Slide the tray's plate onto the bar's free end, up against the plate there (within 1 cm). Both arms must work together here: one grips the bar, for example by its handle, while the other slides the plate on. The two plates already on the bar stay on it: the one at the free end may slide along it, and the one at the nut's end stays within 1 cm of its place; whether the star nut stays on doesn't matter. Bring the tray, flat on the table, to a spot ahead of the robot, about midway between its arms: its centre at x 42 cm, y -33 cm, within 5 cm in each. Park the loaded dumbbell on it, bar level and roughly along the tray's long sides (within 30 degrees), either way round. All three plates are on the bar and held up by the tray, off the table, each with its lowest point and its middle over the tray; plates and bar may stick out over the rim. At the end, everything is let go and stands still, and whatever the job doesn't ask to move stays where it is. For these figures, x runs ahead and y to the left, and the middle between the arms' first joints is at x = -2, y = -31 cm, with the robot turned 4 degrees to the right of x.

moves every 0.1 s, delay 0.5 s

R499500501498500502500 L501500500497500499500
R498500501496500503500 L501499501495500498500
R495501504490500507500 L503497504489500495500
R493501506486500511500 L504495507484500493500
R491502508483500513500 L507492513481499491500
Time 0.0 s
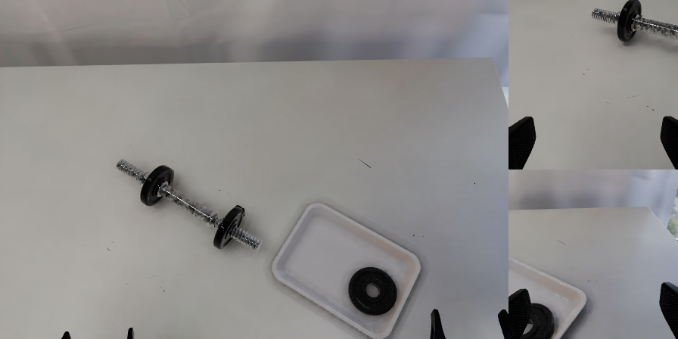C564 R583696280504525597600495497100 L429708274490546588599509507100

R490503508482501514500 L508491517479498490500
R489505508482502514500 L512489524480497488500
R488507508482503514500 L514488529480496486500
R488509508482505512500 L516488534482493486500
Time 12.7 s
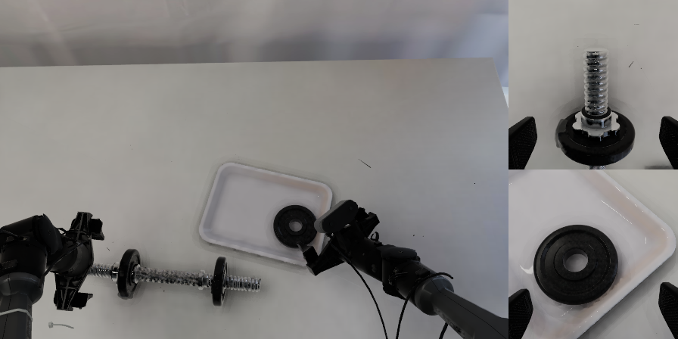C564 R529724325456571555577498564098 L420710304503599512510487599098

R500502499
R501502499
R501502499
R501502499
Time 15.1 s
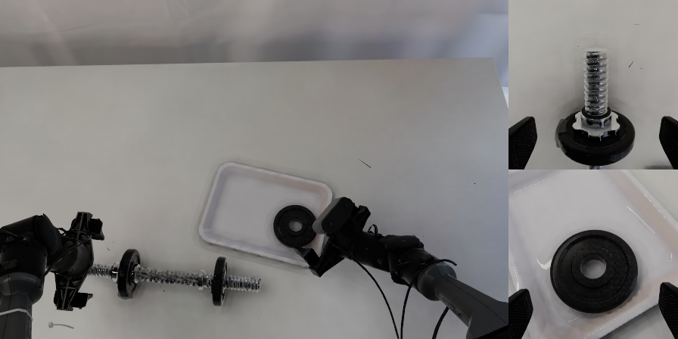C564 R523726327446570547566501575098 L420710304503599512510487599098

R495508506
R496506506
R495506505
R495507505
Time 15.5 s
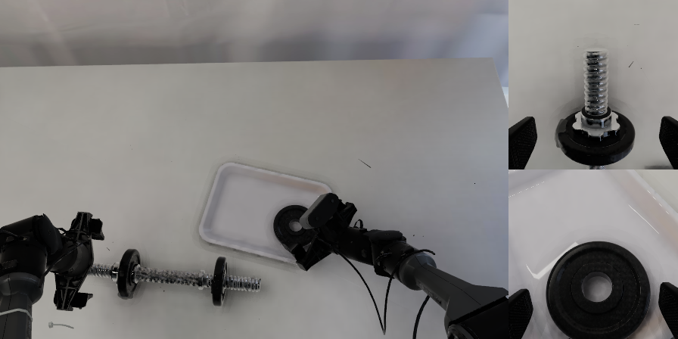C564 R519731330446570547567502575098 L420710304503599512510487599098

R495507504
R496505503
R496505503
R496506503
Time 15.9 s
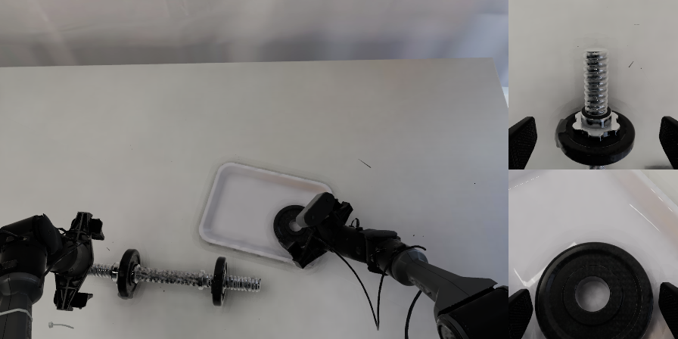C564 R518734332446570547567502574098 L420710304503599512510487599098

R497505502
R498504501
R499503500
R500503499
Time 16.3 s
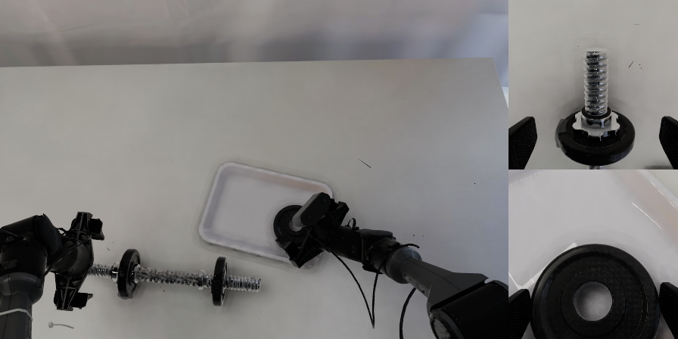C564 R517736332446570547567501574098 L420710304503599512510487599098

R500503499
R500503499
R500503499
R500503499
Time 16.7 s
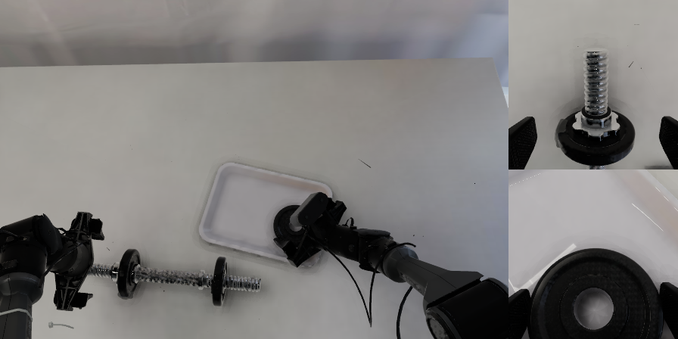C564 R516736333446569548566501575098 L420710304503599512510487599098

R500503499
R500503499
R500503499
R500503499
R500503499
R501503499500500498460 L500504501500500501461
R501503499500500498460 L500509501500500501461
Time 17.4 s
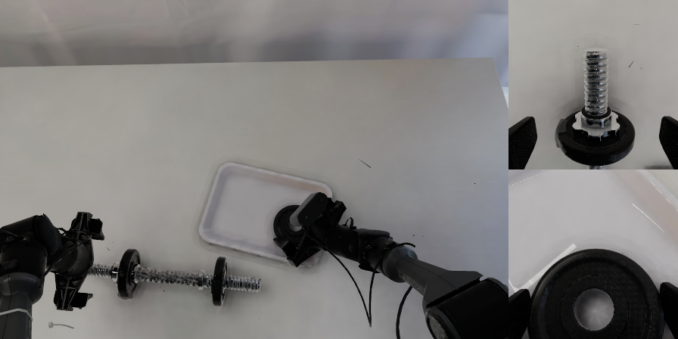C564 R516736333446569548566501575098 L420710304503599512510487599098

R501503500500500499460 L500518502500500501475
R501503500500500499460 L499526504500500501493
R497491501502501501460 L499530506501500501489
R493480503504502504490 L500530507502500501489
R491468504504507506490 L501528507502500500494
R489456506504512509490 L502527507
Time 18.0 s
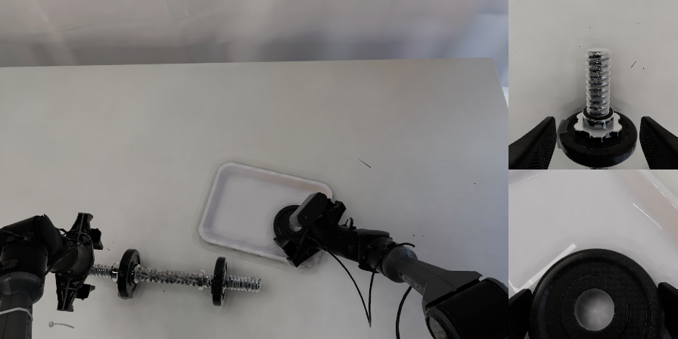C564 R516736333446569548567501575095 L420712304503599511510488599063

R488446506502516513490 L502524506
R485437508503519517490 L502521505
R484436507502520518490 L501515504
R487441506501520518490 L501510503
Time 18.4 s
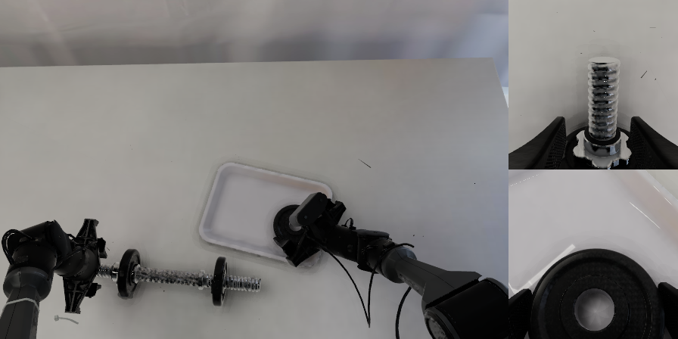C564 R516736333447569549569501573095 L420722304503599510509489599050

R489447503498519517490 L501506503
R490451501497519517490 L501504502
R490454500496518518490 L502502502501501501460
R489454500496518518490 L502501501501501501460
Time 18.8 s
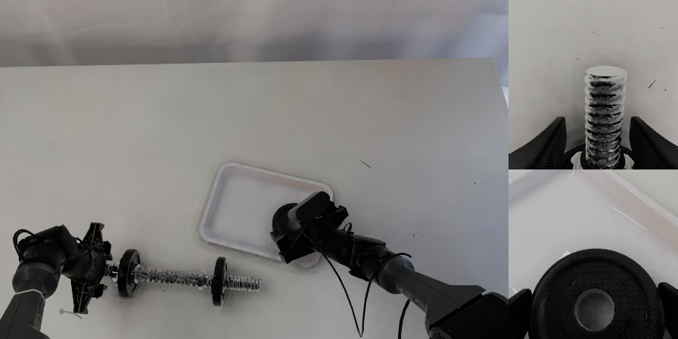C564 R515728333454568557582509556095 L420729305503599511508489599050

R487455500496517519490 L502501501501501501464
R487457500495516519490 L501501500500501501475
R486460499495516519490 L501500500500501500475
R486462498494515518490 L500499501500501500475
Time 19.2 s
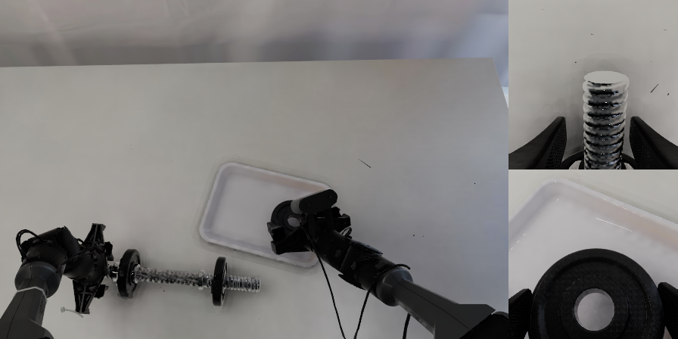C564 R515723330462570560592521533095 L420730306503599511509489599036

R487464496493515518490 L500498501
R486465496493514519490 L500496503
R486465495493513518490 L500497503
R486466495493513518490 L500497503
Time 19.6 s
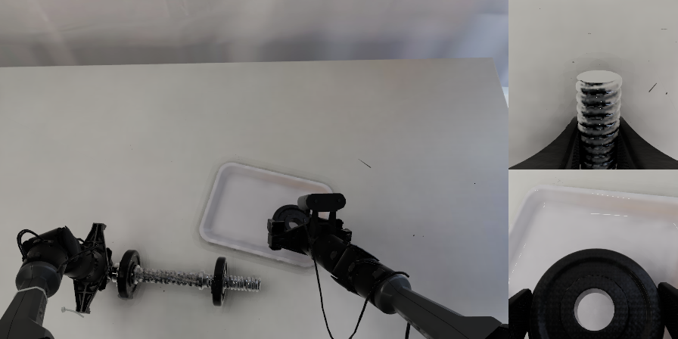C564 R515722327468575558594534508095 L420730306503599512509488599024

R487466495493513517490 L500497503
R487466494492513518490 L500497503
R487468493491514518490 L500497503
R487469493491514518490 L500497503
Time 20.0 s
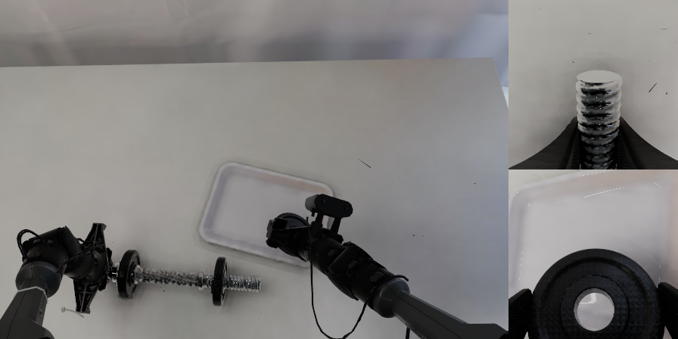C564 R515722322470581550588544482095 L420730306503599511509488599024

R488470494491514518490 L500497503
R488470494491514518490 L500497503
R489471494490514518490 L500497502
R490472494489514517490 L500497502
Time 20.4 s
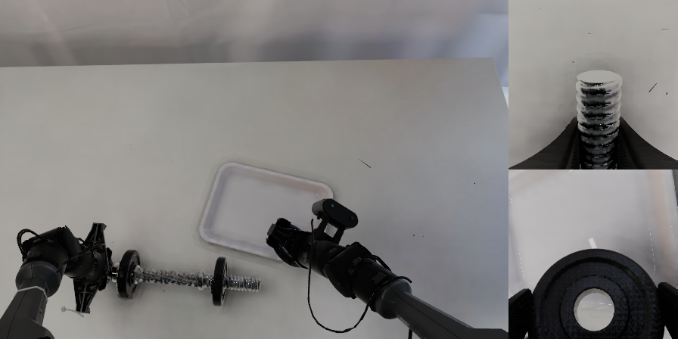C564 R514721316469586540579547460095 L420730306503599511509489599024

R491476493489514517490 L500498502
R492478493488515516490 L500498502
R492481493487515516490 L499497502
R493484492486515515490 L499497502
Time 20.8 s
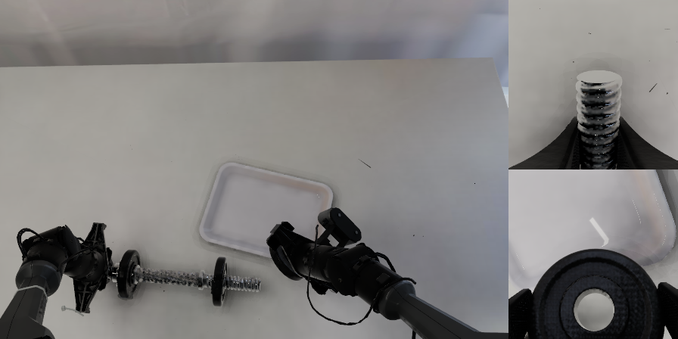C564 R512721309464589528566546440095 L420730306503599511509489599024

R493486492486515514490 L500498502
R493489492485515514490 L500498502
R493492492484515513490 L500498502
R494495492483515512490 L499498502
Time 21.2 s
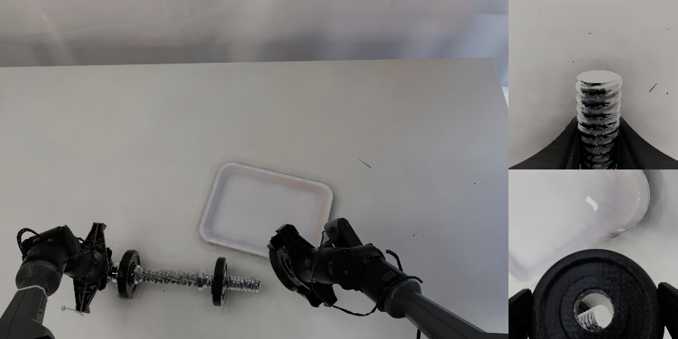C564 R510721304457588517550540423095 L420730306503599511509489599024

R494497493483515512490 L499497502
R495497494483516512490 L500497502
R494495496483517512490 L500498502
R494494497483517512490 L500498502
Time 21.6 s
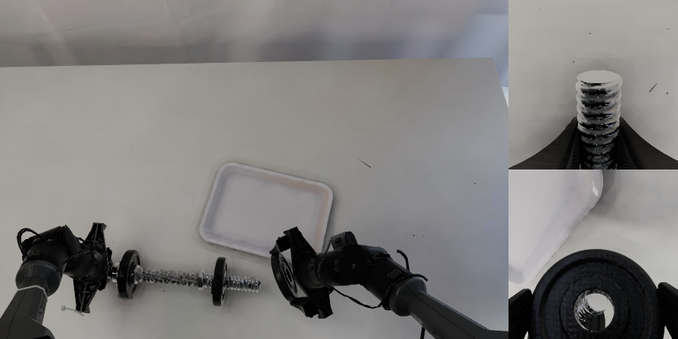C564 R509722300449586508533528410095 L420730306503599511509489599024

R494492499484517513490 L499498502
R494491500484517513490 L499497502
R491490502488514511490 L500497502
R487488502491510509490 L500498502
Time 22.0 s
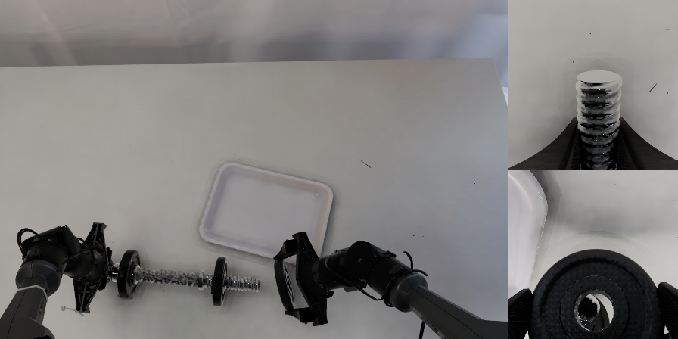C564 R509726297444583501518513403095 L420730306503599511509489599024

R486487502494507508490 L500498502
R486486502497504506490 L499498502
R485488502498502505490 L499497502
R487488501499501504490 L499497502
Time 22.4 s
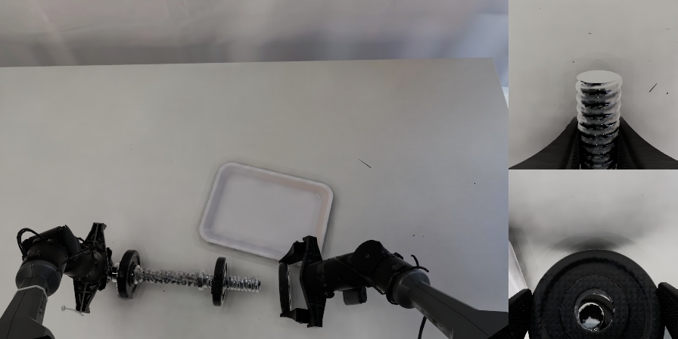C564 R509729296437578498497495400095 L420730306503599511509489599024

R489487501500500504490 L500498502
R492488501500500504490 L500498502
R492488501501500504490 L500497502
R492488501501500504490 L500497502
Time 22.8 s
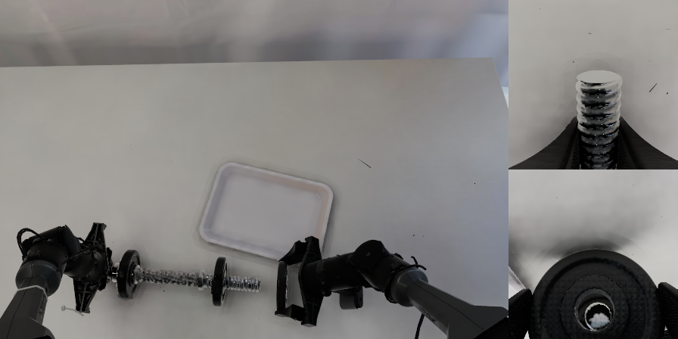C564 R508729297435576498490490401095 L420730306503599511509489599024

R492488501501500504490 L500498502
R493487501501500504490 L499497502
R493488501501500503490 L499497502
R493488501501500503490 L499498502
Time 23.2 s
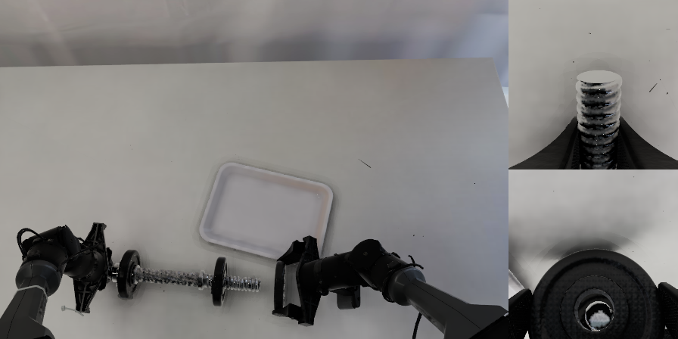C564 R507729297435576498490489401095 L420730306503599511509489599024

R493488501501500504490 L500498502
R493488501501500503490 L500497502
R493488501501499503490 L500498502
R493488501501500503490 L500498502
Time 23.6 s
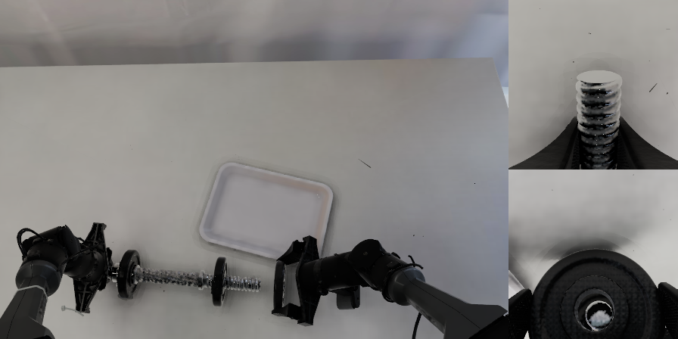C564 R507729297435576498490489401095 L420730306503599511509489599024

R489488500501500503490 L500497502
R484488500501499503490 L499497502
R477489500501499503490 L499498502
R473489501501500504490 L500498502
R471489503501500504490 L500497502
R471489504501501503490 L500498502
R468488505501501503490 L499498502
R466487505 L499497502
R458484504501500503490 L503499500
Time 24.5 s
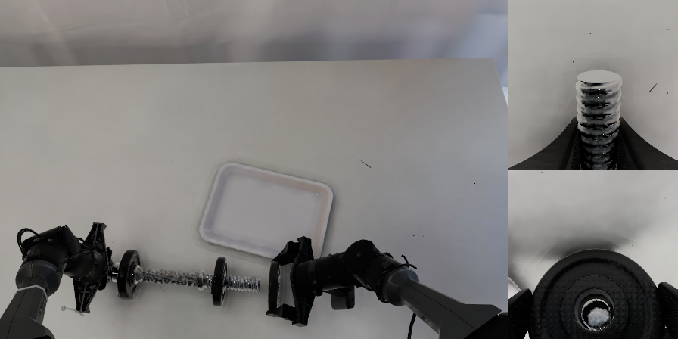C564 R502729297435576498491489401095 L420730306503599511509489599024

R455482503500500503490 L507501497500501499490
R457480503500500503490 L509501494498501499490
R458477504501500504490 L512501492497501498490
R457477505502500504490 L513502490496501497490
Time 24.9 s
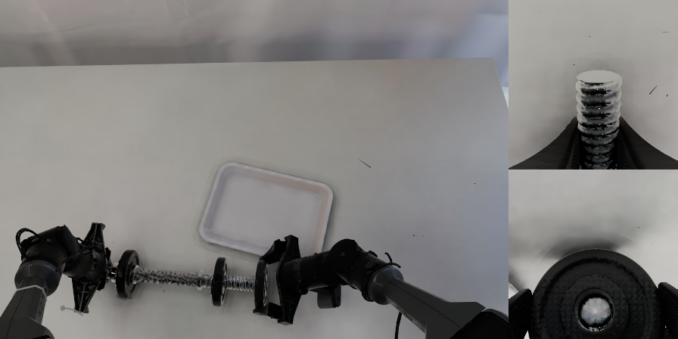C564 R496729298435576498490489401095 L419730306503599511509489599024

R458477506502501504490 L514502488495502497490
R467477505502501505490 L513502488496501497490
R472477505502501505490 L511502489496501497490
R473477504502501505490 L511502489496502497490
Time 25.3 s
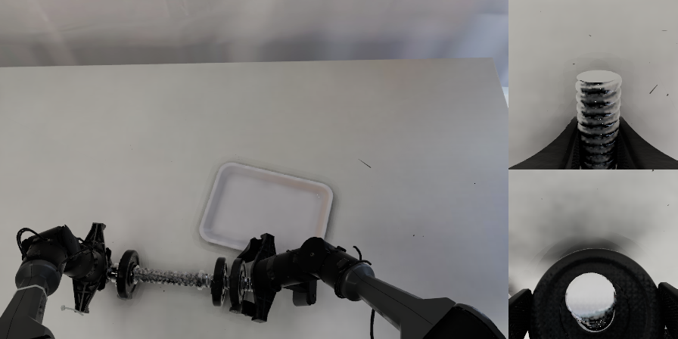C564 R484729298436577497491488401095 L420731306503599510510490599025

R477481503502501506490 L508501492498501498490
R481484502503501506490 L507501495499502499490
R484486501503502507490 L507501496
R486488501503502507490 L505500498500502499490
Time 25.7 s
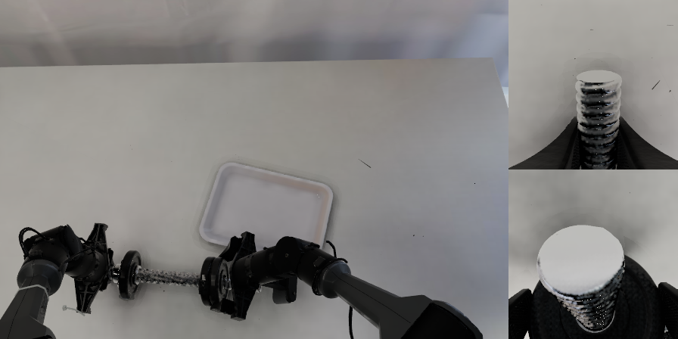C564 R478729299437577496491487401095 L421731306503599510509490599024

R488490501503502506490 L504500499501501500490
R490492500503502505490 L502500501502501500490
R492494500503502504490 L501499503503501501490
R492494500502501503490 L501499503
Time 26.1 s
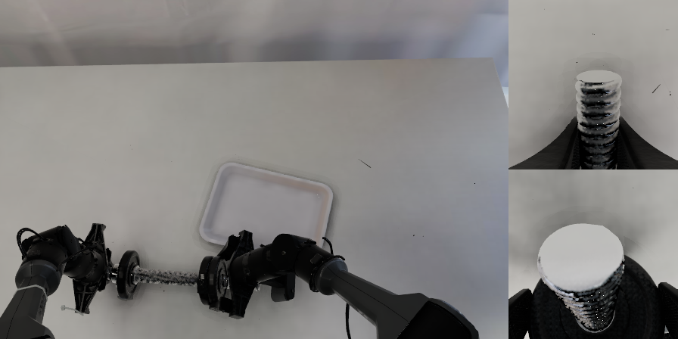C564 R477729299437578495492487401095 L420731306503599510508490599024

R492494500502501503490
R492494500502501503490
R492494500502501502490
R492494500502501502490
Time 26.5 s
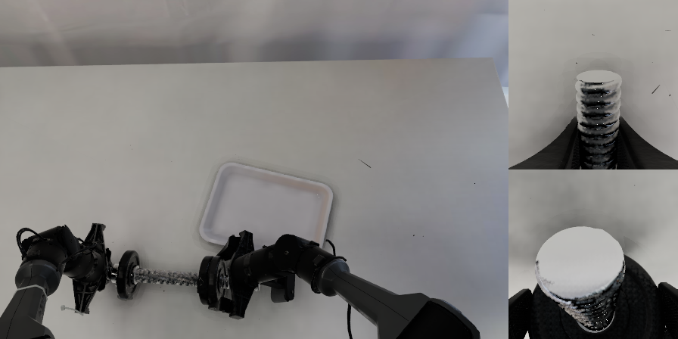C564 R476729300435576496491487401095 L420730306503599510509490599024

R492494500
R492494500
R492494500
R492494500
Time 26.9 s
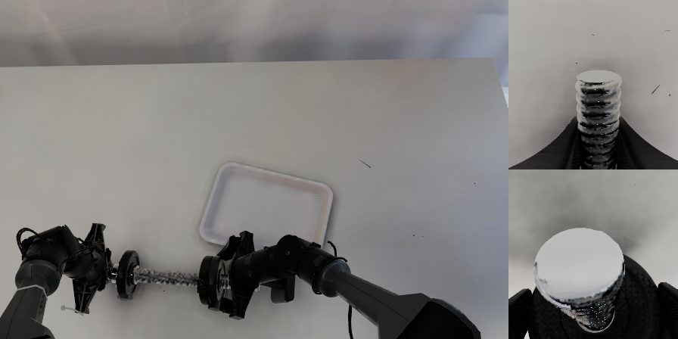C564 R476729300434575496491487401095 L420730306503599510509490599024

R493494500
R493494500
R493494500
R493494500
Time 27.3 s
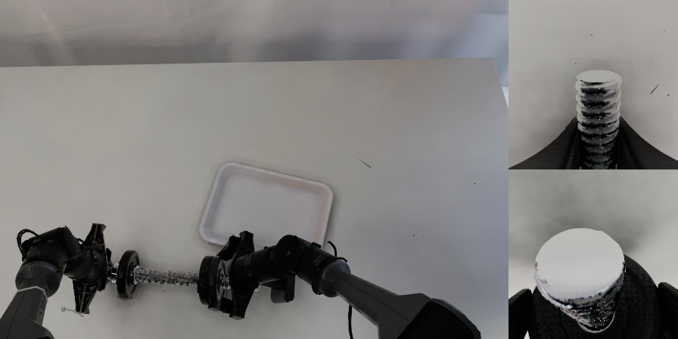C564 R476729300434575496491487401095 L420730306502599511509489599024

R493494500
R496496500502501502514
R500497500502501502505
R500498500
